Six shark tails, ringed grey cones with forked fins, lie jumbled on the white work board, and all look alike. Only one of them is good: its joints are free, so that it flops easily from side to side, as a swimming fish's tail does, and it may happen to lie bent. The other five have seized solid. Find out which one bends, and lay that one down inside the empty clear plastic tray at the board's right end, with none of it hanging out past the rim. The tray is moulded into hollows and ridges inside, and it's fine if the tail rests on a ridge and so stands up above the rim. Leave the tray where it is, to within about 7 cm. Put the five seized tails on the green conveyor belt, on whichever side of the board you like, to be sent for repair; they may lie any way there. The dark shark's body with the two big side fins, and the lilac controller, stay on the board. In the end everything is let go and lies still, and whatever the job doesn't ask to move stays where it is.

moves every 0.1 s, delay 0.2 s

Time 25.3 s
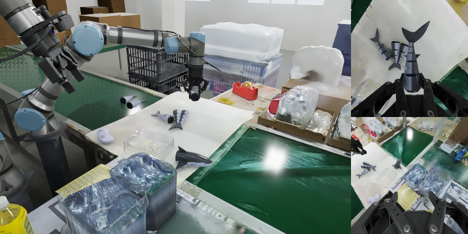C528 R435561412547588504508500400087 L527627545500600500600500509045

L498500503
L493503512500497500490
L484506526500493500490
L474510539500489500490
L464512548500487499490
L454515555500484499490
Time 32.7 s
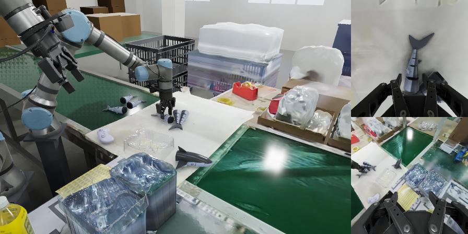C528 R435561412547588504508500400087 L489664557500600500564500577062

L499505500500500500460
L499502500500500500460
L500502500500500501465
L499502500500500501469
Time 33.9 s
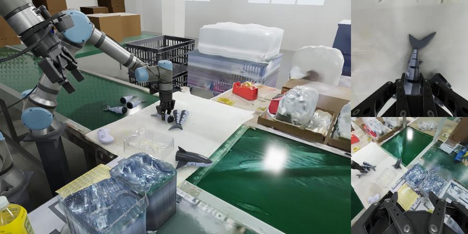C528 R435561412547588504508500400087 L489662557500600500564501577042

L501447500
L501436501
L500436500
L501440500
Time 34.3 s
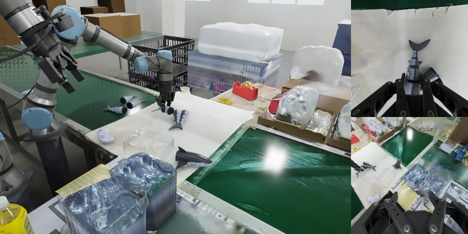C528 R435561412547588504508500400087 L489643557500600499564501577042

L501446500
L501468500
L500486500
hold
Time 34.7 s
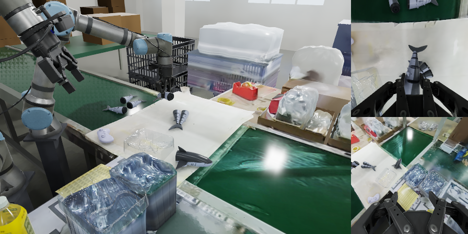C528 R435561412547588504508500400087 L489627557500600500564500577042

hold
hold
hold
hold
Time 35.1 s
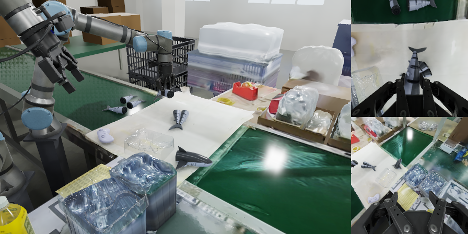C528 R435561412547588504508500400087 L489627557500600500564500577042

hold
hold
hold
hold
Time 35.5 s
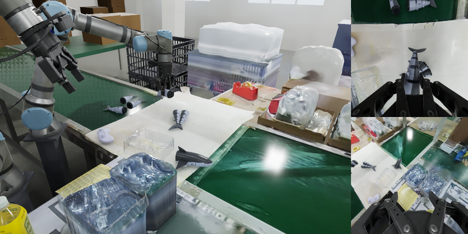C528 R435561412547588504508500400087 L489627557500600500564500577042

hold
hold
hold
hold
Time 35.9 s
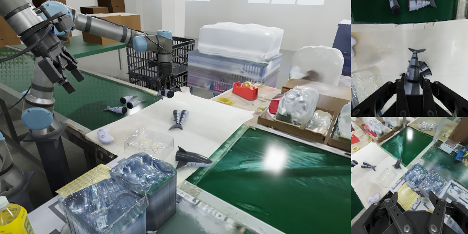C528 R435561412547588504508500400087 L489627557500600500564500577042

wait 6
L500502490501500501490
L500506464502499504490
L499512429503498508490
L493517398505497512490
L484520381509498513490
L474519375512498512490
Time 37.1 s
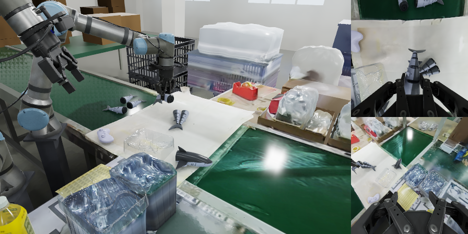C528 R435561412547588504508500400087 L488630536492600503562503578042

L466517381514499510490
L462515396514499508490
L466511420513500505490
L477507450509500503490
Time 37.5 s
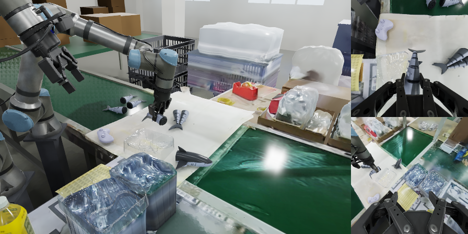C528 R435561412547588504508500400087 L477636492478596519561498579042

L489504478504500501490
L498501495
hold
hold
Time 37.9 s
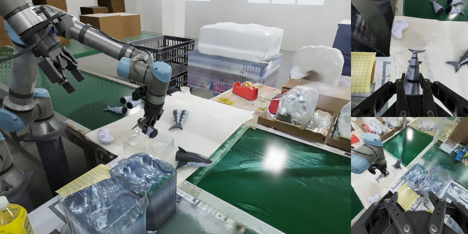C528 R435561412547588504508500400087 L471638480476594526561494579042

hold
L500505499
L500511499501500500490
L500515498
L499515498501501499490
L502513496496501495490
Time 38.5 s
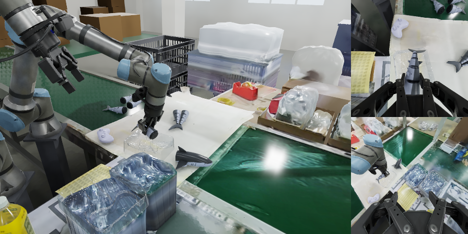C528 R435561412547588504508500400087 L471640480476593527561493579042

L504512495493500492490
L506510493489500489490
L507510492488499489490
L507510492487500488490
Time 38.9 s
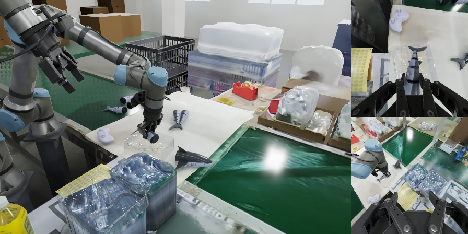C528 R435561412547588504508500400087 L472645478485597520560493579042

L506509494487499487490
L504509495487500486490
L504509496487499487490
L503507496490500490490
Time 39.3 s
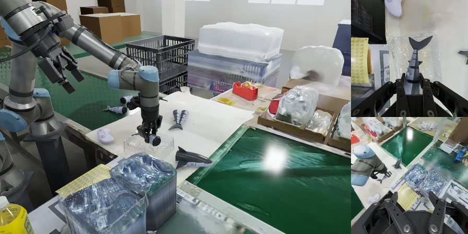C528 R435561412547588504508500400087 L475648475501600503559497581042

L502505498493500493490
L501503499496500496519
L500502500498500499519
L500501500500500500519
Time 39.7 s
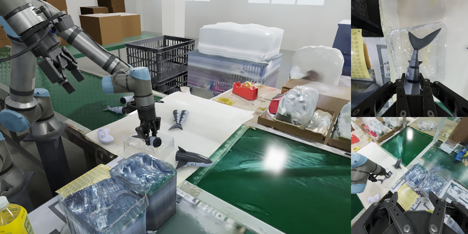C528 R435561412547588504508500400087 L476650474512599492559500581042

L500500500500500500514
L500490500
L499480500
L501465508501504501500
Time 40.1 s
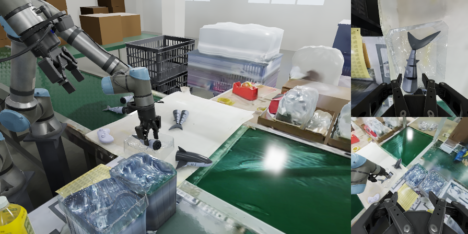C528 R435561412547588504508500400087 L476650474512599492559500581060

L504458515502508501500
L508457523502512501500
L509462527502514500500
L507478519501510500500
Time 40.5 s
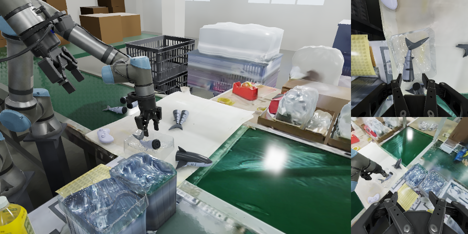C528 R435561412547588504508500400087 L477636479510599492565499576061

L503490508501505500500
hold
hold
hold
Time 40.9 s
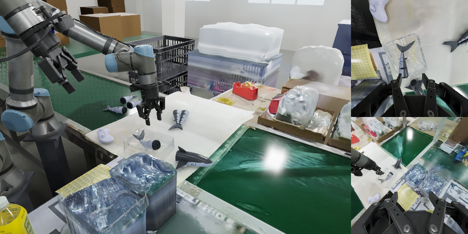C528 R435561412547588504508500400087 L478630483509599493572498570061

hold
L502502502
L506503509501502500500
L514505521501505500500
L521507534502509500500
L526510545503512500500
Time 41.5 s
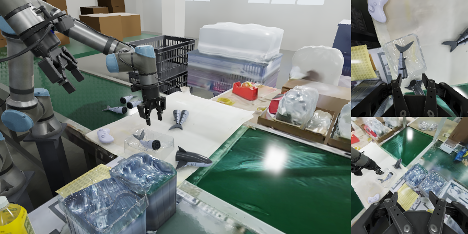C528 R435561412547588504508500400087 L480631486509599493573498568061

L529512553504514501500
L531515562504515501500
L531517570503517501500
L528520576503518501500
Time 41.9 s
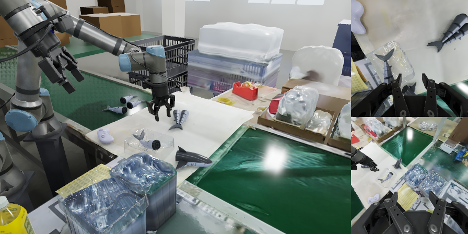C528 R435561412547588504508500400087 L491635504507600496584496554061

L526521580503519502500
L522522582503518502500
L518523583502518502500
L512523581502518502500
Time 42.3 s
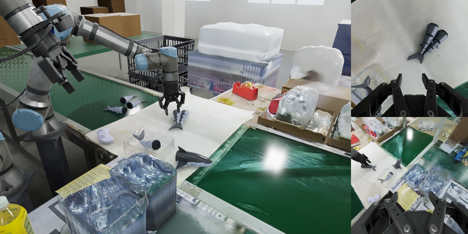C528 R435561412547588504508500400087 L502644537505600498595496530061

L508523576502517503500
L504521570501515503500
L501520561501513502500
L499517551500511502500
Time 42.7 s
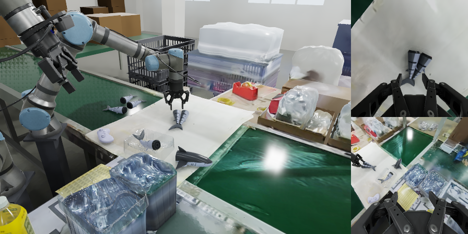C528 R435561412547588504508500400087 L505651561502600500599498512061

L499513538500509501500
L499508524500505501500
L499504510
L500501503
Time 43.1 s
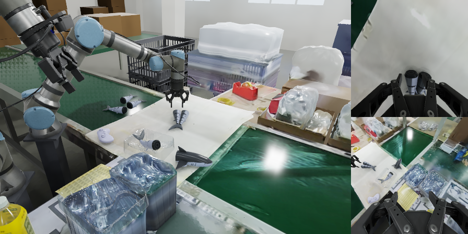C528 R435561412547588504508500400087 L504656576500600500600500500061

hold
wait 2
L500506501
L500512500
L500511500
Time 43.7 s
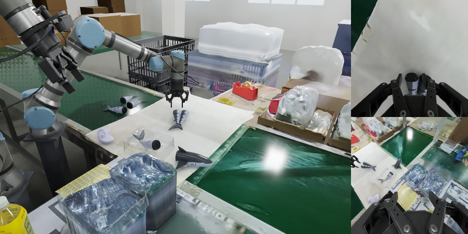C528 R435561412547588504508500400087 L504656577500600500600500499061

L499511499500500500506
L500511499500500500506
L499511499500500500506
L500511497
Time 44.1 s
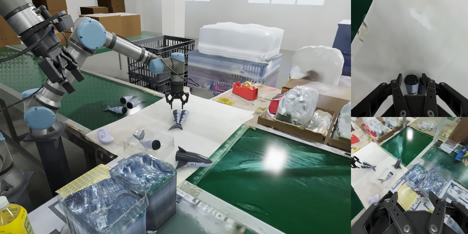C528 R435561412547588504508500400087 L505660577500600500600500500066

L499510496
L500511495
L499507496
L499505495
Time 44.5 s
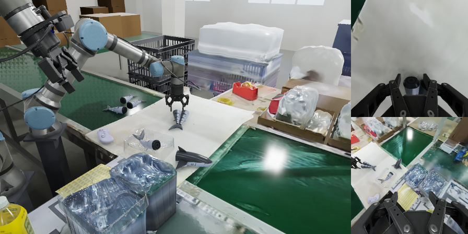C528 R435561412547588504508500400087 L505664577500600500600500500067

L499504493
L500504492
L500503492
L499503493
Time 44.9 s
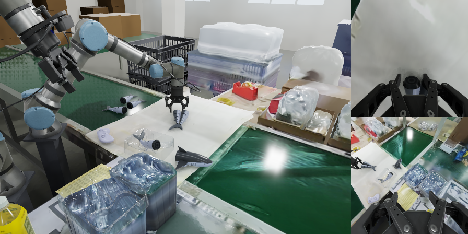C528 R435561412547588504508500400087 L505665575500600500600500499067

L499502493
L499501493
L500500494
L500499494
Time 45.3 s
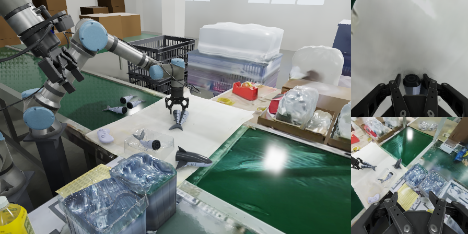C528 R435561412547588504508500400087 L505666573500600500600500499067

L500498495
L500498495
L500499496
L500499496
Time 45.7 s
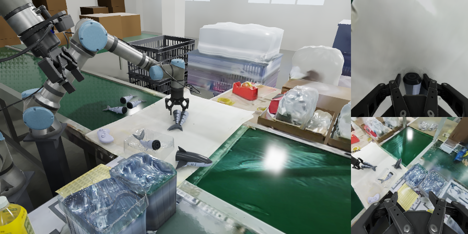C528 R435561412547588504508500400087 L505666571500600500600500500067

L500499496
L499499496
L500498496
L500498496
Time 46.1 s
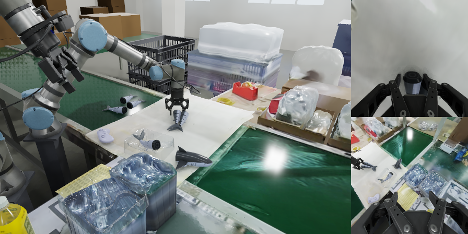C528 R435561412547588504508500400087 L505667570500600500600500499067

L500498496
L500498496
L500499496
L500499496
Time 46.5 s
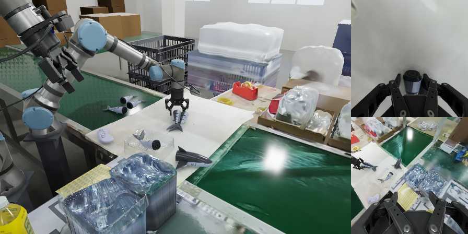C528 R435561412547588504508500400087 L505666569500600500600500500067

L500499497
L499499497
L500498498
L500498498
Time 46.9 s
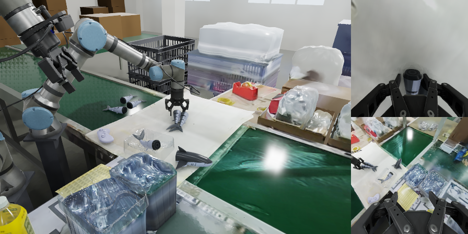C528 R435561412547588504508500400087 L505667569500600500600500499067

L500498499
hold
hold
hold
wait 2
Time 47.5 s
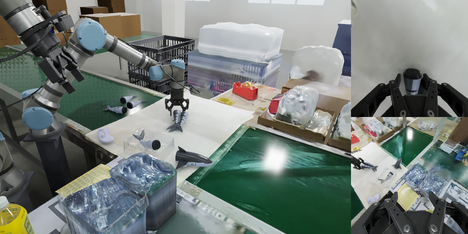C528 R435561412547588504508500400087 L505666568500600500600500500067

L500500501500501500460
L500500502500501500460
L500500502500501500460
L500500502500500500460
L500500501500500500464
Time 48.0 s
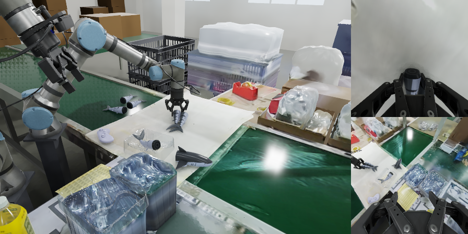C528 R435561412547588504508500400087 L504666568500600500600500499046

L500500501500500500464
L500490501500500500464
L500480501
L496461503
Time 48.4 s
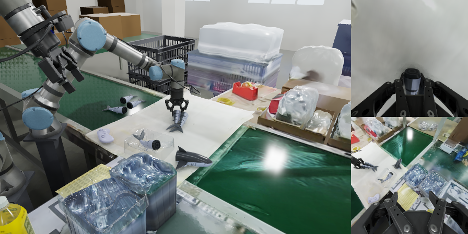C528 R435561412547588504508500400087 L504666569500600500600500499046

L492451506
L488448508
L487453509
L491472506
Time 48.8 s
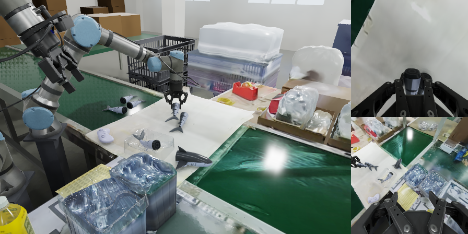C528 R435561412547588504508500400087 L502650570500600500600500499046

L497488503
hold
hold
L497502509
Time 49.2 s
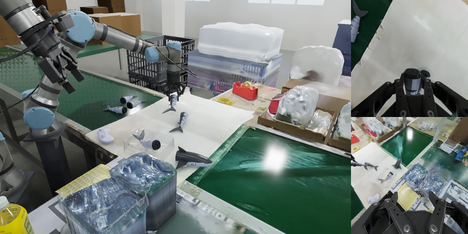C528 R435561412547588504508500400087 L500643572500600500600500499046

L488504535
L472509573
L452513606
L430517629501500500490
L449512586
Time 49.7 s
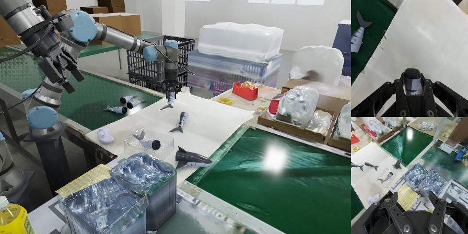C528 R435561412547588504508500400087 L491645594500600500600500499046

L436513589
L415515600
L423514589
L417514578
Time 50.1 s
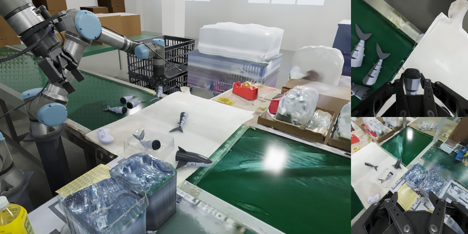C528 R435561412547588504508500400087 L466650632501600501600499499046

L402514578501500500490
L413512568
L419511552
L418511546
